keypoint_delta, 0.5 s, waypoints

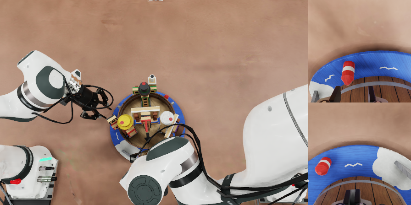R -24 736 38, -1 97 26, -100 -1 -2, 9. L -211 752 211, 50 83 -25, 45 0 89, 40. Camera 849, 0 95 32, 100 0 0

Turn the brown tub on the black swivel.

R489502499491500496510500497 L616504651480501429427500465
